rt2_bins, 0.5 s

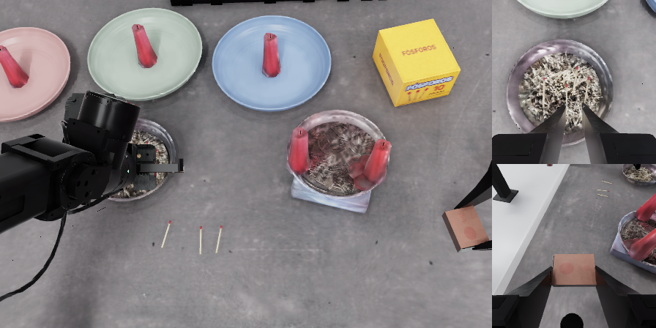R 211 -235 124, -17 74 -65, 97 23 0, 48. L 335 201 51, 50 -1 -87, -1 -100 0, 19. Camera -6 -4 705, 46 6 -88, 1 -100 -6

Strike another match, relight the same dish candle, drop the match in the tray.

0 128 128 128 128 128 128 135 88 91 127 128 128 131 197
